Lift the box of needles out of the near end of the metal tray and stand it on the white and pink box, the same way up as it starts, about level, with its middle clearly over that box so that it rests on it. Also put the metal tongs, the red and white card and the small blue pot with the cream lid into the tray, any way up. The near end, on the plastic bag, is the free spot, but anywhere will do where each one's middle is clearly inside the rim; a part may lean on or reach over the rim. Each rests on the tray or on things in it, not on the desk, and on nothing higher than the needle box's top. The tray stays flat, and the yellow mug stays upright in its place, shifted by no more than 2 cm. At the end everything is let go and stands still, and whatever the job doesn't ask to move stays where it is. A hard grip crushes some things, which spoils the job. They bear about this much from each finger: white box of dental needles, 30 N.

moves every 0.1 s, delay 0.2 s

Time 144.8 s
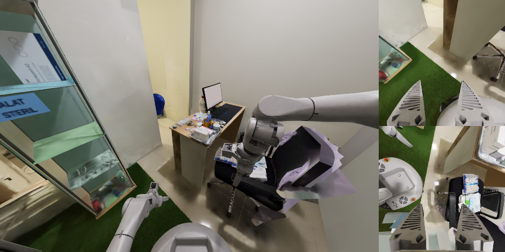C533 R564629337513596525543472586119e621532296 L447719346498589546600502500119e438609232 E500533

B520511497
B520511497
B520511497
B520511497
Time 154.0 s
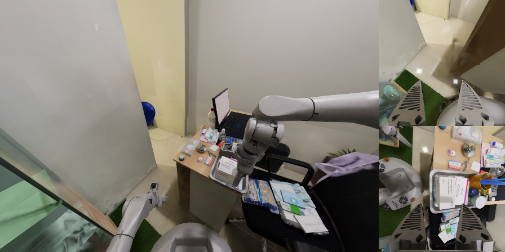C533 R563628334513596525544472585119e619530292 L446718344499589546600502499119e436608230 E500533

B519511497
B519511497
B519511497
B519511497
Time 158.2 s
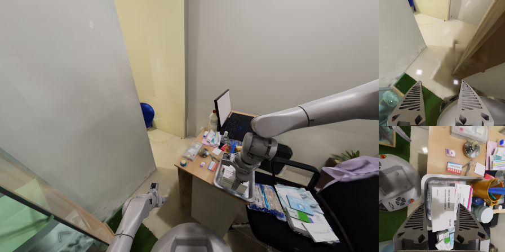C532 R564640334511596525542472587101e617518293 L445716342498589546600502500119e436606228 E500533

hold
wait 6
R500500500500500500495
R500500500500500500495
R500500500500500500494
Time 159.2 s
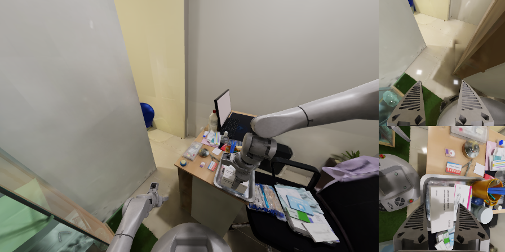C532 R564640335511596525542472587100e617518293 L445716342498589546600502500119e436606228 E500533

R500500500500500500494
R500500500500500500494
R500500500500500500494
R500500500500500500494
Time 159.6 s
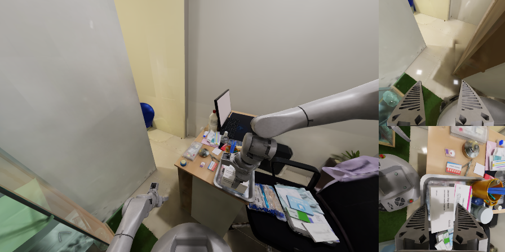C532 R564640335511596525542472587090e617518293 L445716342498589546600502500119e436606228 E500533

R500500500500500500494
R500500500500500500494
R500500500500500500494
R500500500500500500494
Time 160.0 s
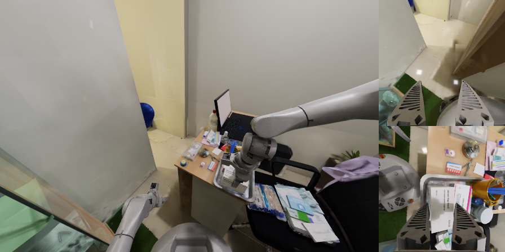C532 R564640335511596525542472587081e617518293 L445716342498589546600502500119e436606228 E500533

R500500500500500500494
R500500500500500500494
R500500500500500500494
R500500500500500500495
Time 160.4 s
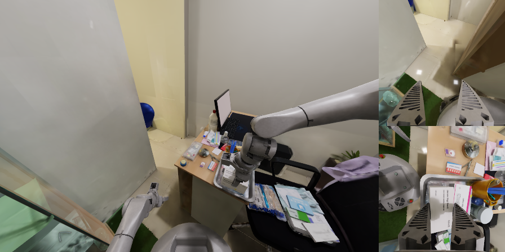C532 R564640335511596525542472587074e617518293 L445716342498589546600502500119e436606228 E500533

R500500500500500500507
R499486499
R498472497
R499466500
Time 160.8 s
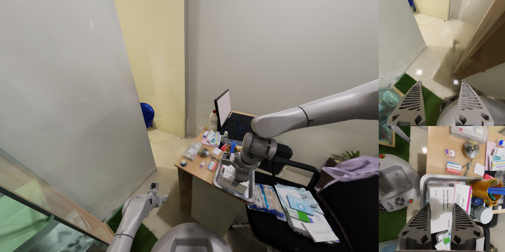C532 R564640334511596525542472586073e617518293 L445716342498589546600502500119e436606228 E500533

R501467504
R503477508501500499500
R505487512500501499500e497486499
R506493511e497487500
